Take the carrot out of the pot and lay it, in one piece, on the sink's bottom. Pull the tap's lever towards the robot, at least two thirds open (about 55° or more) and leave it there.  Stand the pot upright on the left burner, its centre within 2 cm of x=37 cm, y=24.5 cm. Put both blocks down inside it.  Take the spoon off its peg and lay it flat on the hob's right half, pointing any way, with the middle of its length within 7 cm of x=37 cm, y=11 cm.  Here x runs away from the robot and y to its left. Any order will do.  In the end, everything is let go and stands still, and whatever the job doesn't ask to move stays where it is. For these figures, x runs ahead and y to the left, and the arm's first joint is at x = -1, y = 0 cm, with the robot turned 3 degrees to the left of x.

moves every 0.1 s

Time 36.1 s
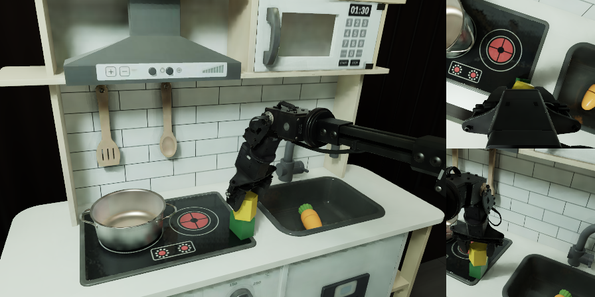C522 R513576376478596519426496433038

R499504499500499498462
R499504500500500498462
R500492499
R500481497500500500490
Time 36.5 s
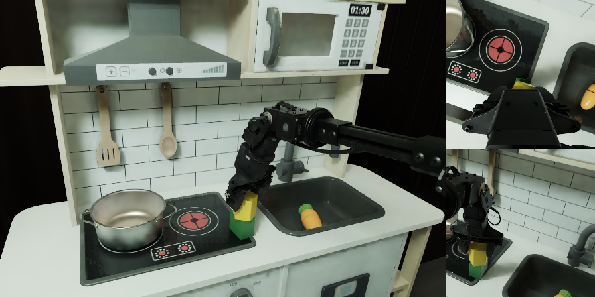C522 R513576376479596519426497433038

R500477493
R499474492
R499482494
R500489498
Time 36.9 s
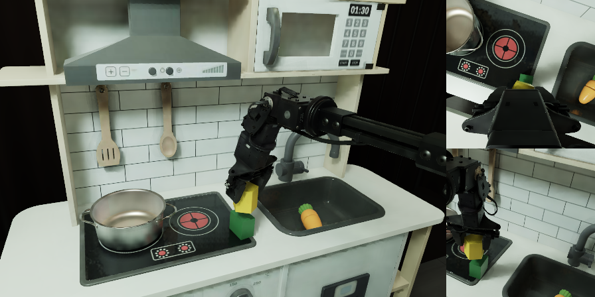C522 R512571374480596517426497433038

R500493500
R500493500
R500494499
R500494499
R500495500
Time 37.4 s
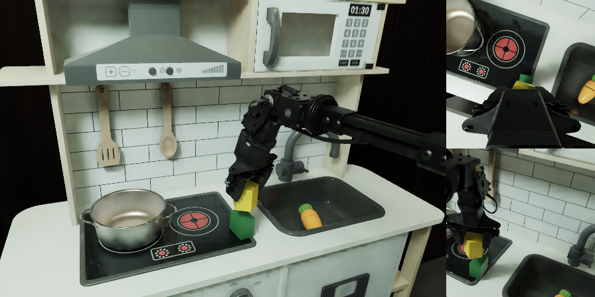C522 R512570374479596518426497432038

R500497500
hold
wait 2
R485501502501499501490
R471502505
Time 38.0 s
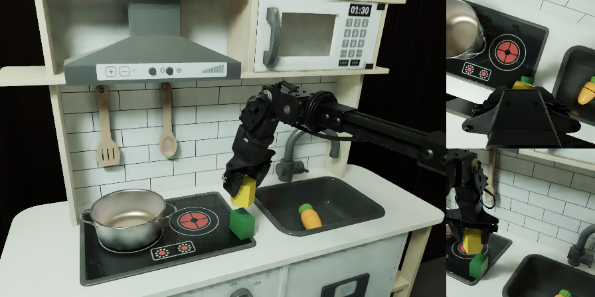C522 R510568374478595520426497433038

R476503504
R474508502
R468506502499499500490
R465506500499497500490
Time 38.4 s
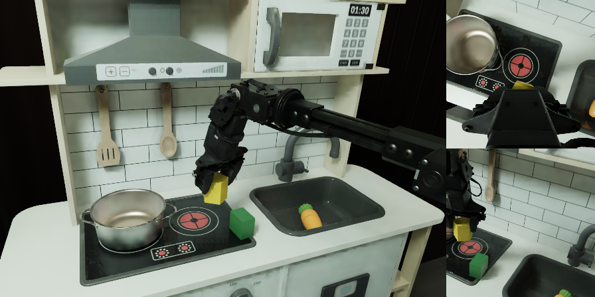C522 R498568375477595520427497432038

R465506501
R462506503500498500490
R462507502
R463508501499498499490
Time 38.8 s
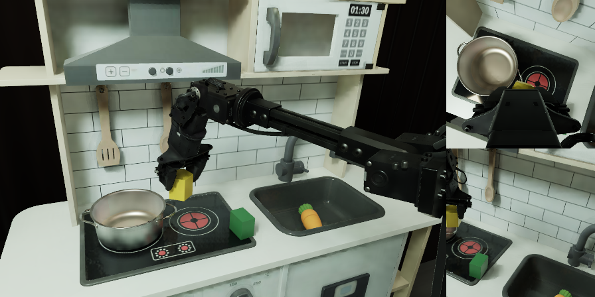C522 R486567376475594521428496431038

R463507502499498499490
R463508502499498499490
R463511502
R463514502499498499490
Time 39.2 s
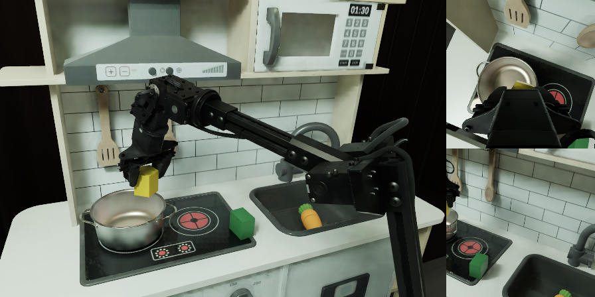C522 R469567377473594522429496430038

R467515502
R479526503498499497490
R488534503497499495490
R493533504497500495490
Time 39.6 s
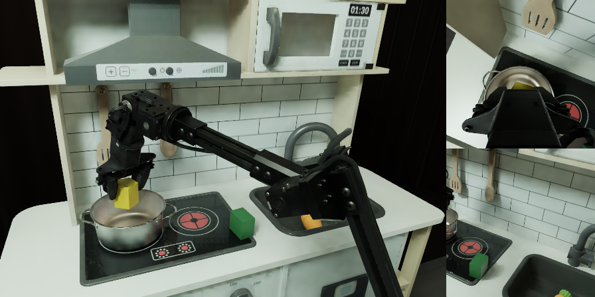C522 R462574378476595519430497429038

R495522503
R498519503
R500517505499501499490
R502517505498501498490
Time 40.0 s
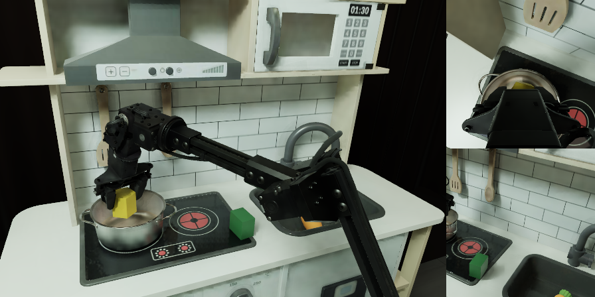C522 R461578378476595519430497429038

R502516506
R502514505
R501513504
R500514503
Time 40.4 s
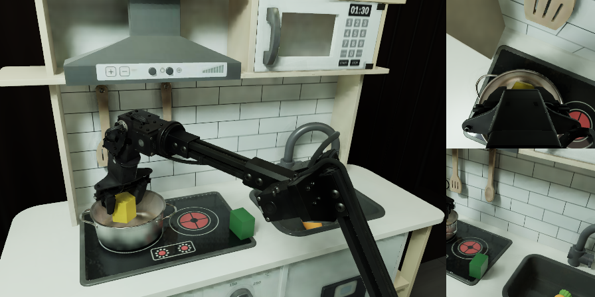C522 R461581379477595519430497429038

R501515503
R501514502
R500513502
R500510503499501499514
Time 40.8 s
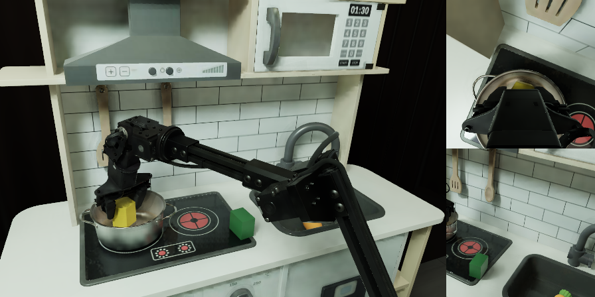C522 R461583379477596518430497428038

R501509502499501499508
R501508502499500499506
R501507502
R501507502
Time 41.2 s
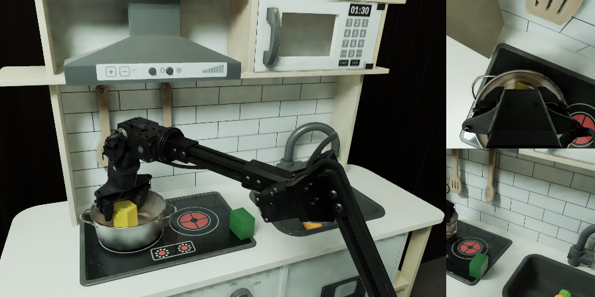C522 R460584379477596518430497429046

R501508502
R501506502
R501504501
R501502501
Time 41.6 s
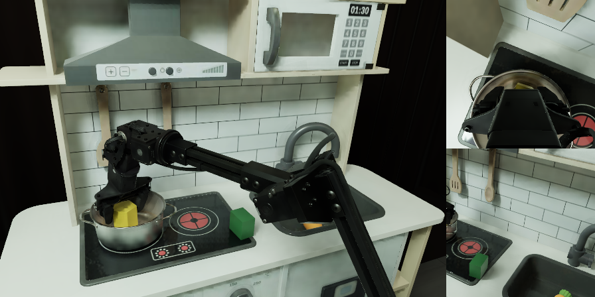C522 R460585379478596518430497429046

R501501501
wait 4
R500486499
R500472498499499500500
R509464497499500500500
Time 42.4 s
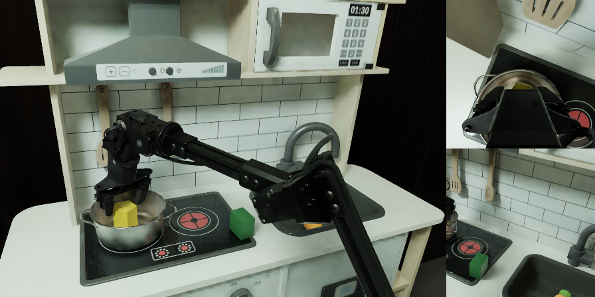C522 R461581379479596517430497429046

R519463496500502501500
R530476496501504501500
R536482497503506503500
R536491498503506503500
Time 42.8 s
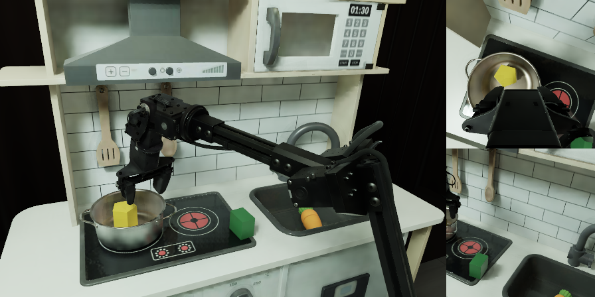C522 R473575377480596518426497433046

R536491496502505502500
R537491493501504502500
R535493494501504502500
R535493494501505502500
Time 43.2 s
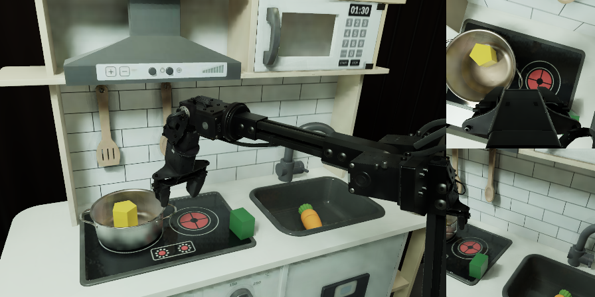C522 R487575375481596519422497438046

R537494495501505502500
R537494495501505502500
R536494495501505502500
R532494495501504502500
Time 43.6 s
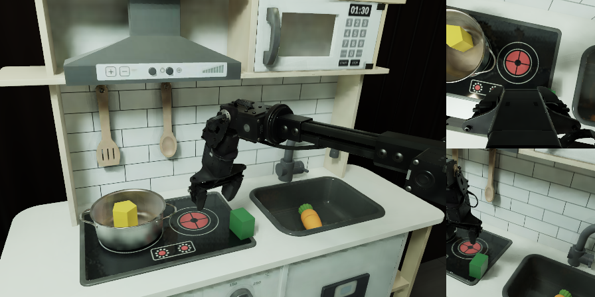C522 R502575374483596521417498444046

R528494496501504502500
R522495496501503502500
R512496497
R508499498501501502500
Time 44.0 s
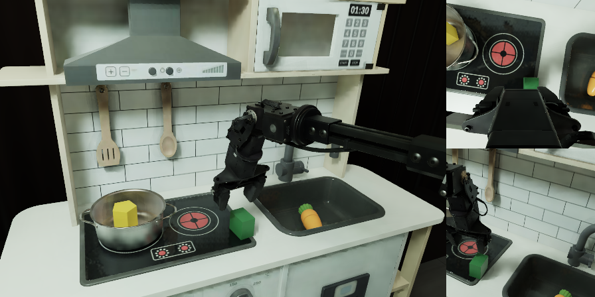C522 R509575373483596523415498447046

R508503499
R509503499500501501500
R507501500
R506500500500501501500
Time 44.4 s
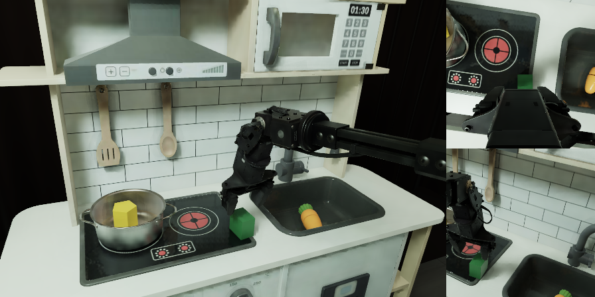C522 R513577373484596523415498448046

R505501499
R505501499500501502500
R505501499
R503499499
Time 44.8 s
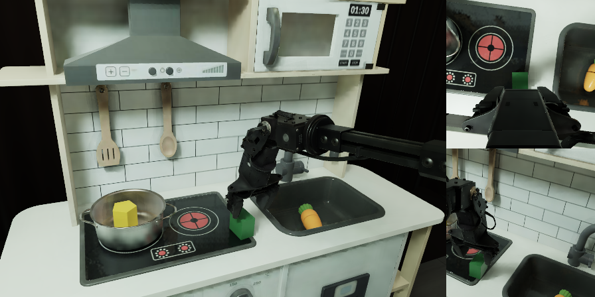C522 R515578373484596522414498449046

R501497499
R499497499
R499497498
R499497498
R499497498
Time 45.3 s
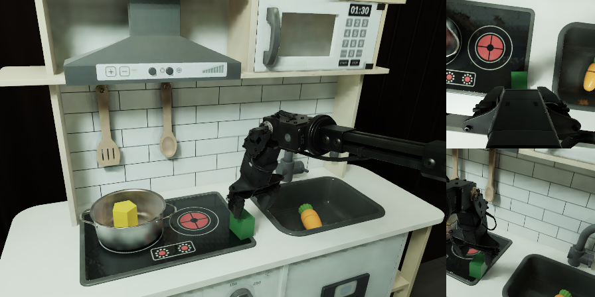C522 R515578373484596523414497449046

R499498499
hold
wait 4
R496510503500500499500
R493521506499500498500
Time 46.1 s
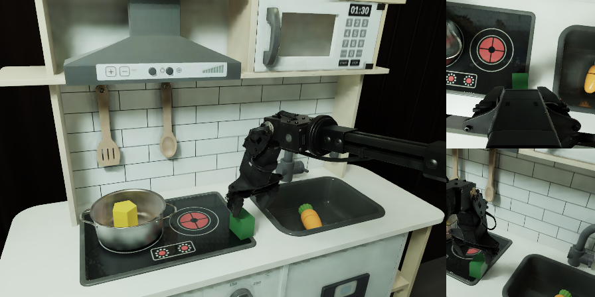C522 R514579374482595524414497449046

R494522505
R497521504498500497500
R498515503
R498512502
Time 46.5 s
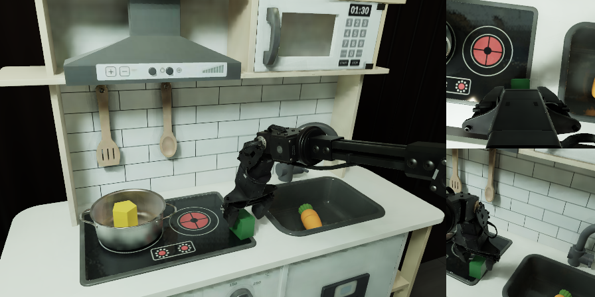C522 R513585376482596523414497449046

R501510503499501499500
R504509504499502499500
R503506503500501498460
R501505501499500498460
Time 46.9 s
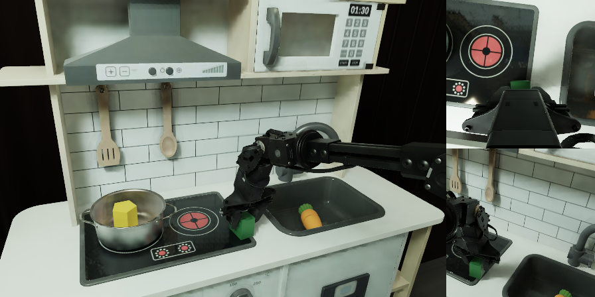C522 R513586376482596523414496449028

R501504501499501499469
R501504501499501499475
R501504501499500498475
R501504501499500498475
R499487498500500499490
R497470495501499500490
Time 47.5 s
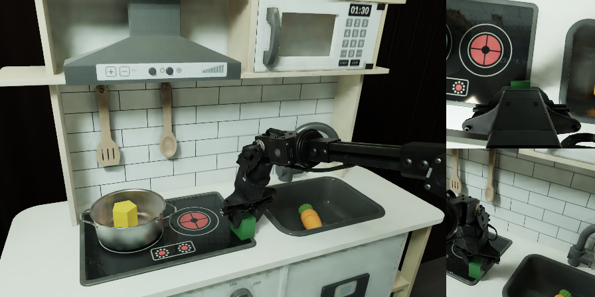C522 R513586376483596522414497450025

R497460493
R498455493
R497469494
R498486497
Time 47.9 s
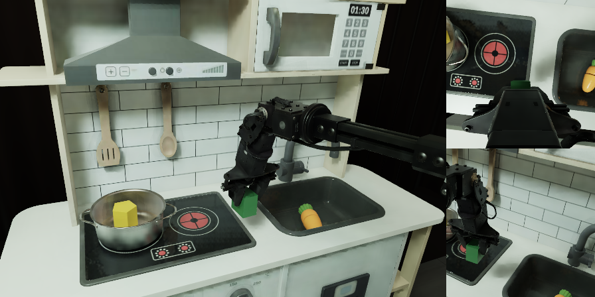C522 R513574374483596522413496450025

R499494498
R499494498
R499494499
R499494499
R499495499
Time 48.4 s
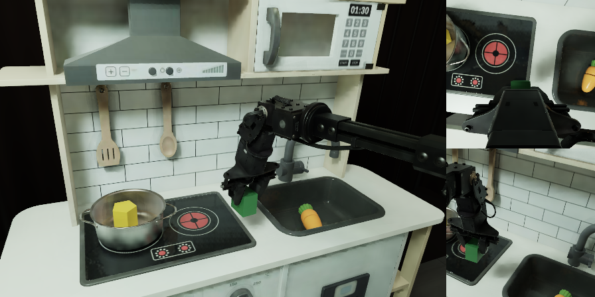C522 R513573374483596522414497450025

R500496499
R500498499
hold
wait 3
R486501499499498499490
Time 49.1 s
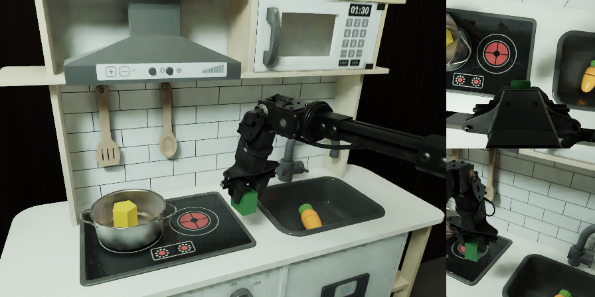C522 R512572374483596523414497450025

R471501497499496499490
R461501495499494499490
R461504494498494498490
R461503494499494499490
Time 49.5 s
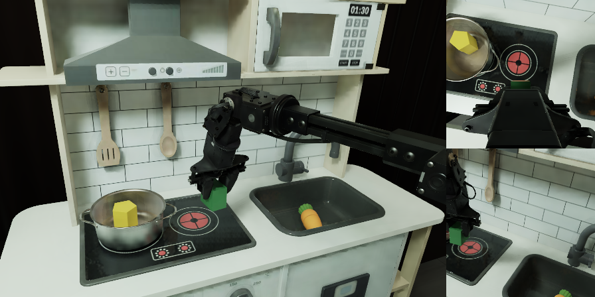C522 R498570372481596523417497444026

R476504496499496499490
R476504496498496499490
R470502497499496499490
R462502496499495499490
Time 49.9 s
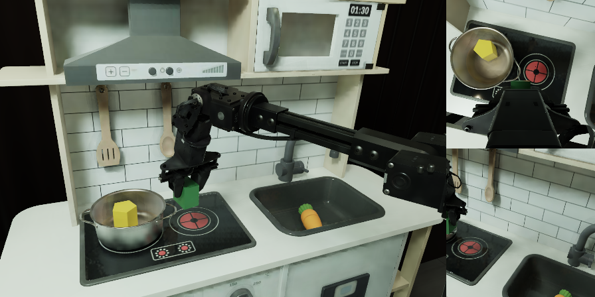C522 R487568371480595522420496440026

R476505496499496498490
R476506496499496498490
R469504497499496499490
R462505495499495499490
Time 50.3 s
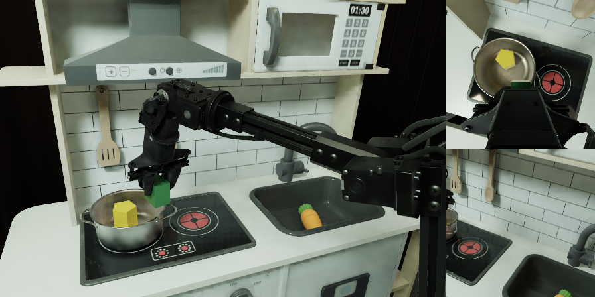C522 R476568370479595521423497436026

R473521496499496498490
R484532498499497498490
R490530500
R495522500
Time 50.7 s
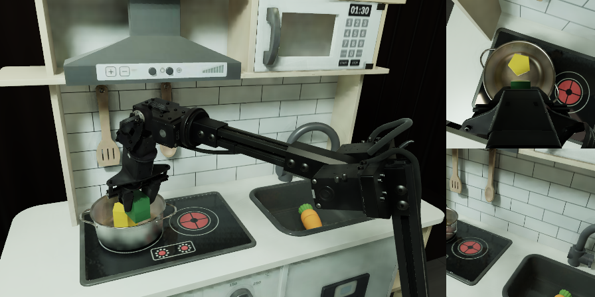C522 R470575369479596520425497434026

R497519499
R499519500
R500519500
R499516500
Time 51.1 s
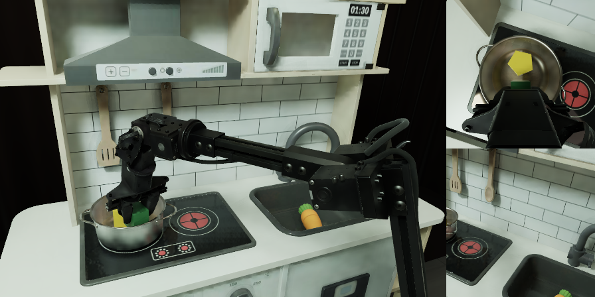C522 R469580369479596520425497434026

R500512500
R500511500
R499512500
R499514500
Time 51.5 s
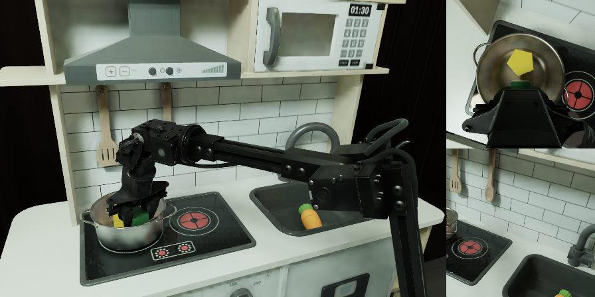C522 R469582369479596520425497434026

R500511500
R500510499
R500511500
R500510500499499500514
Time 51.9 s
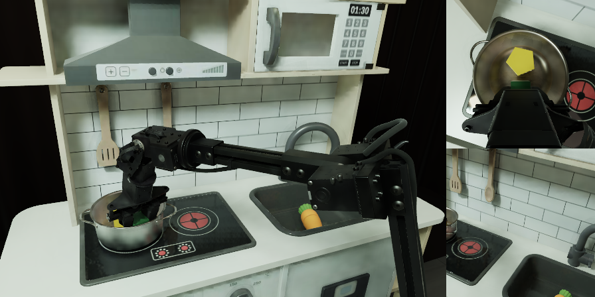C522 R469584369479596520425497434026

R500507500499499499508
R500506500499500499505
R499506500
R500506500
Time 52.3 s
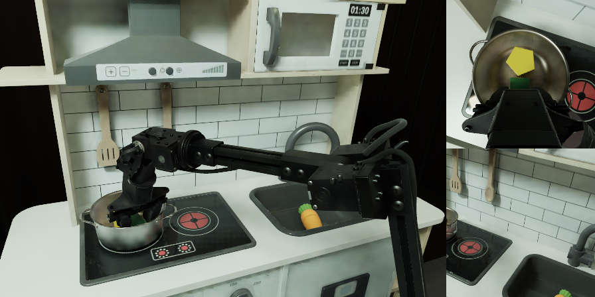C522 R469584369479596520425497434033

R500506500
R499504500
R500503500
R500502500
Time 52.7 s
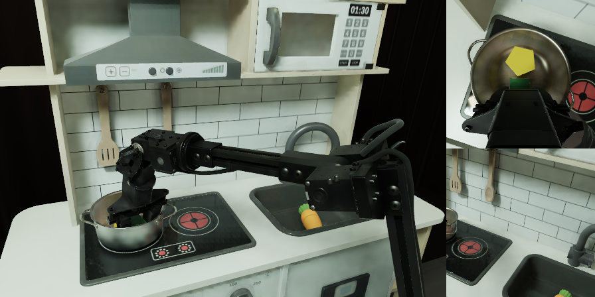C522 R469585369480596519425497434033

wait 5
R500482498500499501500
R500465498
R504457505503502503500
R507458511506504504500
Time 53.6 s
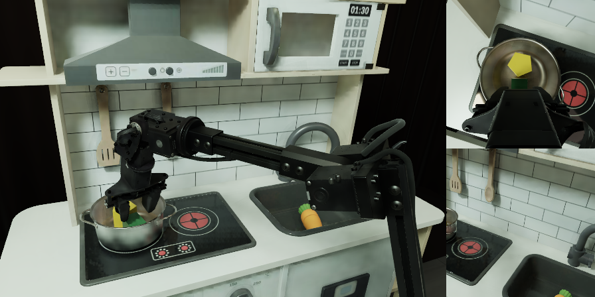C522 R469576369479596520425497434033

R509470515510505506500
R509480518514505509500
R511483519516506510500
R514484519515507509500
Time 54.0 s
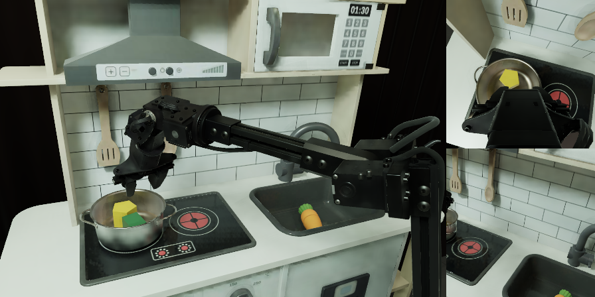C522 R471569376470587539421501438033

R513482517515506509500
R513481518515506509500
R513482518515506509500
R513483518515506509500
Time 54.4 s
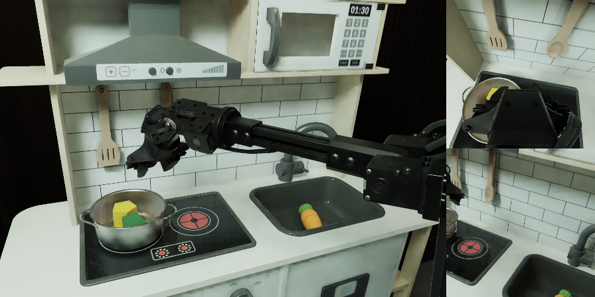C522 R474564383464573558417502445033

R513483517514506509500
R513483517514506509500
R513483517515506508500
R513484517515506508500
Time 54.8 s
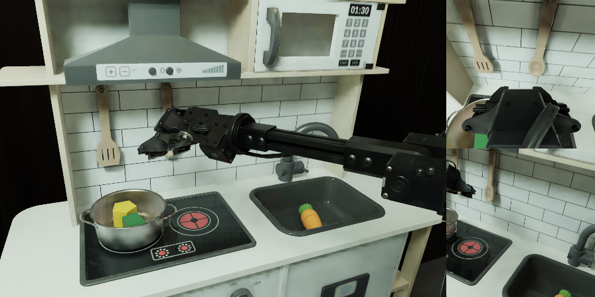C522 R477559390461554574412502452033

R511487518514505508500
R510491520513505507500
R508495514507504504500
R503497512503502501500
